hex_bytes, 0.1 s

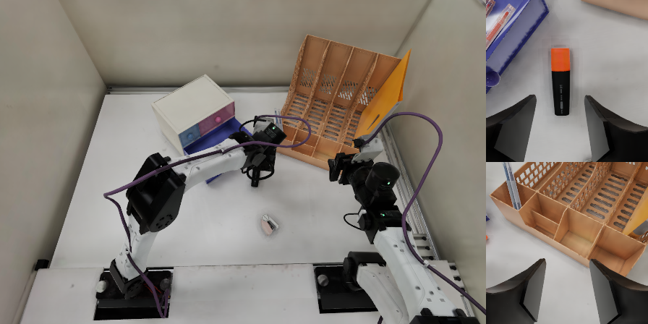R 291 687 423, -15 26 95, 99 1 16, 50. L 52 776 463, 10 82 57, 99 -1 -16, 57. Camera 856, 1 86 52, 100 -1 0

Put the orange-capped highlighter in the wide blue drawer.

80080080080080080074C7F681C85A7E482A7E6610
